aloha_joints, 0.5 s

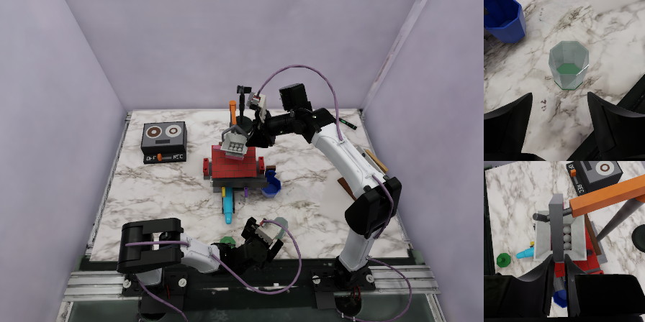R joints 27 104 107 -44 -44 -27, 368 1 289, 17 86 -48, 97 -23 -7, 12. L joints -84 97 32 38 -39 -17, 141 -64 60, 70 -62 -36, -67 -74 -3, 75. Camera -158 45 954, 56 -2 -83, -2 -100 2
[-1.471, 1.692, 0.554, 0.657, -0.682, -0.291, 0.86, 0.469, 1.822, 1.873, -0.768, -0.760, -0.475, 0.14]

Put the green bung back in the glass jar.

[-1.576, 1.387, 0.627, -0.072, -0.952, -0.703, 0.61, 0.470, 1.791, 1.759, -0.676, -0.792, -0.499, 0.00]
